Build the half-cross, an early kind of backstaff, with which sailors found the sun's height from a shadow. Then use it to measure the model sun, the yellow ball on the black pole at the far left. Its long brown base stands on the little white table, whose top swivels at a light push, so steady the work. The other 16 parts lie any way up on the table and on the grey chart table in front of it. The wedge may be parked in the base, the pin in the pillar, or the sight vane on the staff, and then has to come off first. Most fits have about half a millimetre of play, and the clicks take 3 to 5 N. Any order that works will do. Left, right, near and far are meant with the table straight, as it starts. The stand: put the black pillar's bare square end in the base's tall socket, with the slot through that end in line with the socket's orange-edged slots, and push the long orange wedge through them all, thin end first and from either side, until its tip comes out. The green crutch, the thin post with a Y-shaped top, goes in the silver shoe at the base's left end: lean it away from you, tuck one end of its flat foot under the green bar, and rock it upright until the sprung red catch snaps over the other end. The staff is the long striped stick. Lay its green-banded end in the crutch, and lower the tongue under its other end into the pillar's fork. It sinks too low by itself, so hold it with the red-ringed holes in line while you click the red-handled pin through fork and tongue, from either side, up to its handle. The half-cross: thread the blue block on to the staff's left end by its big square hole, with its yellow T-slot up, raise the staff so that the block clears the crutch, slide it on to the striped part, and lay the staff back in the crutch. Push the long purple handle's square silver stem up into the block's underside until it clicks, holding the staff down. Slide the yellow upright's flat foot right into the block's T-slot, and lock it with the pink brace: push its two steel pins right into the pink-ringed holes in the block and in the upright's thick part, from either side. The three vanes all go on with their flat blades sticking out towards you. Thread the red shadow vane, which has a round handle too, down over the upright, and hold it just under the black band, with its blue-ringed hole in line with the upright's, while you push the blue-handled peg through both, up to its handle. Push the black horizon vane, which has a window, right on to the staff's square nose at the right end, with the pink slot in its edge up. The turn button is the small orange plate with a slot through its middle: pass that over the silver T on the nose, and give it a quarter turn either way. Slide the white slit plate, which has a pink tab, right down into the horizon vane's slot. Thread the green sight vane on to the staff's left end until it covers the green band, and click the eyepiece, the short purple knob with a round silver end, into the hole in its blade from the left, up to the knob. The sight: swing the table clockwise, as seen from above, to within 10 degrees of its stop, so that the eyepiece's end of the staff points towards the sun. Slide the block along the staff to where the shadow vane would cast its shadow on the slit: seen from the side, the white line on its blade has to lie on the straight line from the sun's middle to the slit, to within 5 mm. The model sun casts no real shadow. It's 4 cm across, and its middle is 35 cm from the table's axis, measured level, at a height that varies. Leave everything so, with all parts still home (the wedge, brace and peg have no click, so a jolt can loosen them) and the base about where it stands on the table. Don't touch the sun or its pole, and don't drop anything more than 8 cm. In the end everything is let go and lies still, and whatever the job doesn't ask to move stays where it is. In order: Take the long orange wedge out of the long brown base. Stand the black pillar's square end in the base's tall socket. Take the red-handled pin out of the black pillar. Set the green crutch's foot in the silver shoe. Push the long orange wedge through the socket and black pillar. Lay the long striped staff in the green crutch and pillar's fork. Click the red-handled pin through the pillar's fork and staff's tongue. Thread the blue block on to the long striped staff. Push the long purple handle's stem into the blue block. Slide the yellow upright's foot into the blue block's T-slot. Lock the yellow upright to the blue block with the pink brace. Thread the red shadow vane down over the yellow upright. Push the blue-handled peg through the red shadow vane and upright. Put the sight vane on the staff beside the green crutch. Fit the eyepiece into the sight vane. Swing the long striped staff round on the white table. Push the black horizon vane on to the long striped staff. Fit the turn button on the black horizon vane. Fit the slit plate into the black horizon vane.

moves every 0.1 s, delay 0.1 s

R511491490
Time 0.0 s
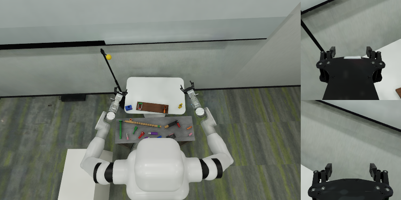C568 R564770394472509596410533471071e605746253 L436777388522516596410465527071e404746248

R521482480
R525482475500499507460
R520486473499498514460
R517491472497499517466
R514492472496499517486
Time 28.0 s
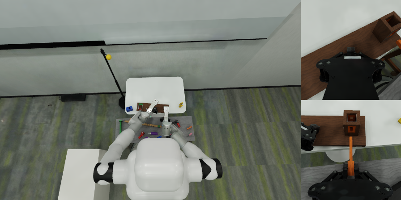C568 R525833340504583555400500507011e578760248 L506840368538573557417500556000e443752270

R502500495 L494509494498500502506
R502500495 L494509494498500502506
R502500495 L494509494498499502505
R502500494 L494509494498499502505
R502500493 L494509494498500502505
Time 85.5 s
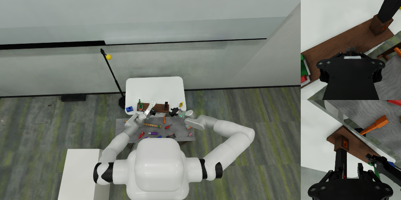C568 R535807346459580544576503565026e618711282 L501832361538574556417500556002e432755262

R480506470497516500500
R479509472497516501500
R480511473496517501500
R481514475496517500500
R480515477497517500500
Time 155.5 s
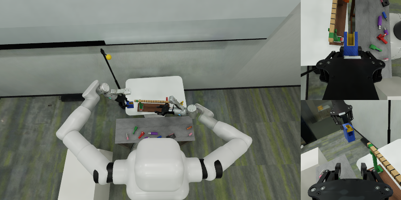C568 R506773340411539524464473411038e620718274 L448778355550586495498508600030e392699286

R512507500497511496500 L479525521503502500490
R512508500498511496500 L482526521503503500490e520507518
R512509500498511495500 L483527520503503500490e524508520
R512511500498513495500 L489530520503502502490
R512512500497514495500e503504488 L498533518502501501490
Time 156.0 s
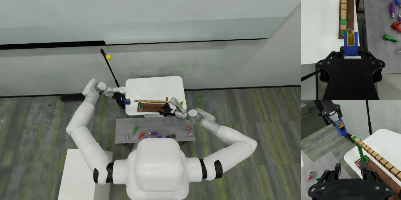C568 R513777343422547541443475422038e623716269 L440789367551586498503500600030e401703293

R508510498497510496500 L503528511
R509512499497511496500 L511517504
R512517501497515494500 L520509500
R511520501497516493500 L518505498
R507520500497516494500 L508503497
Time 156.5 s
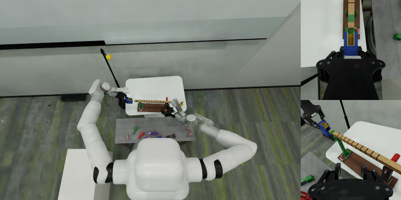C568 R520784345441557558422479441038e623719266 L446797370551586498504500600030e409708297

R506520501497516495500 L500502499
R505521502496516495500 L500502499
R504522504496516494500 L500502499
R504523506497516494500 L501502498
R503524507497516494500 L501502498e501494503
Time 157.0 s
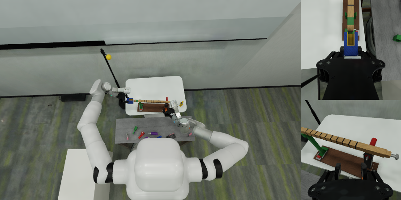C568 R526795349469565569406488469038e616729269 L446797370551586498504500600030e410708298

R502525508497517495500 L500502499e502494503
R500525509497517495500 L497503499
R500526510497517494500
R498523512498513496500
R496520511498508498500
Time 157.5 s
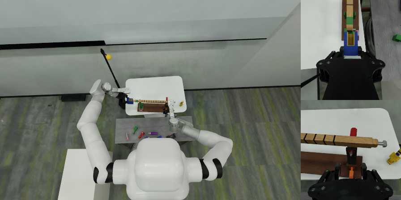C568 R528807355497570571400498498038e603740273 L446797369550586498504500600030e410707298

R500517509499506498500
R500512509499505499500e485511499
R499507506e490508498
R499507503
R499508502
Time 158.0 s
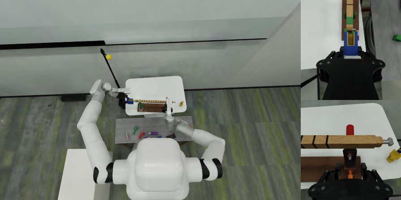C568 R529813359503571570400500504038e596745274 L446798369550586498504500600030e410706298

R499507504 Le502495503
R499506504 Le502494503
R499505505 L497500500
R499505505
R498504504
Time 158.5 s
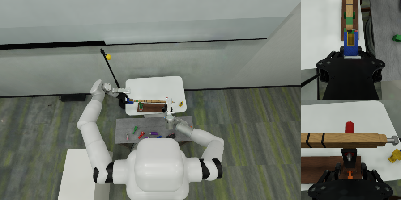C568 R529816361503571570400500505038e594746275 L446798369550586498504500600030e410705299

R498501501
R498500500
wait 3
R499505505
R499510510
R500510511
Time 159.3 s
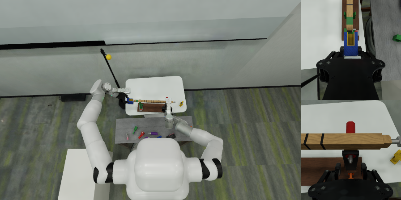C568 R529818363503571570400500504038e593746275 L446798369550586498504500600030e410705299

R500506507
R500505505
R500505505
R499505505
R499504505
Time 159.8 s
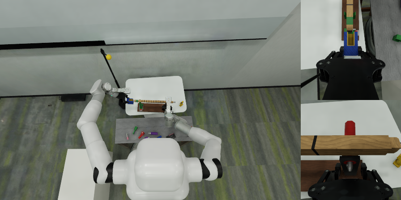C568 R529821366503571570400500504038e590747277 L446798369550586498504500600030e410705299

R499505505
R500505505
R500503503
R500501502500499499462
R499500501500499499462
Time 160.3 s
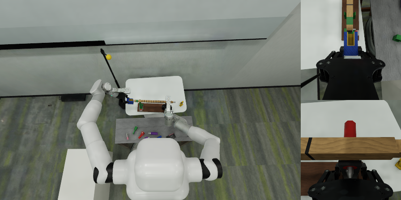C568 R529823368503571570400500504025e589747278 L446798369550586498504500600030e410705299

R499500500500500500475
R500500500500500500477
R500500500500500500477
R500500500500500500477
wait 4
L501498502501500500490
L503496503502500499490
L504497501
